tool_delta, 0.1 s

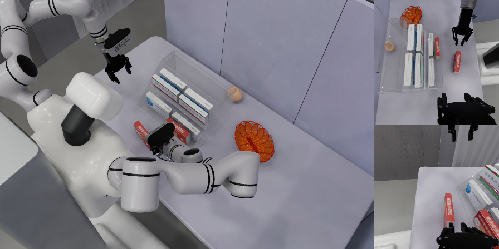R -118 1220 685, -41 69 60, 78 -8 62, 21. L -236 1077 876, 23 97 -9, -70 10 -71, 49. Camera 1315, 0 85 53, 100 1 0

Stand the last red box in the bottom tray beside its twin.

R489509466500504500490 L521512529499500503501
